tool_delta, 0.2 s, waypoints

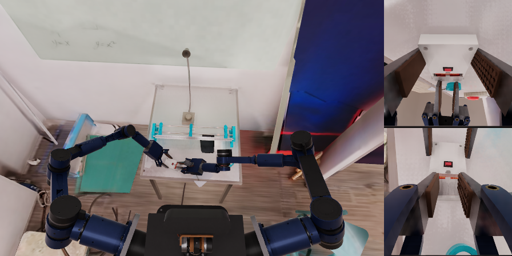R -56 1300 490, -68 67 30, 34 -7 94, 22. L -125 1319 517, 56 80 -21, 35 0 94, 54. Camera 1334, 1 87 50, 100 -1 0

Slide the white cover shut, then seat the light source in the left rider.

R503500503500499500499 L499500500500500499491
